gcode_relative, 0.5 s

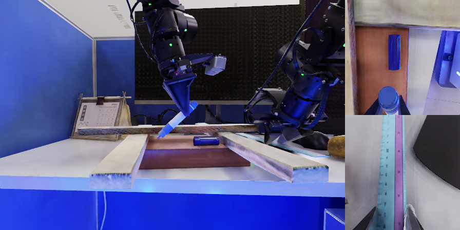R 432 -258 41, 66 7 -75, 10 -100 0, 29. L 384 -44 118, 1 -27 -96, -100 -9 1, 15. Camera -24 -12 125, 100 -2 -5, -2 -100 0

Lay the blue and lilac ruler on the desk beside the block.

T1 G91 G1 X0.7 Y1.8 Z-18.9 A0.0 B0.1 C0.0 S0.0
T2 G91 G1 X0.2 Y0.2 Z0.0 A5.2 B12.1 C48.4 S0.0
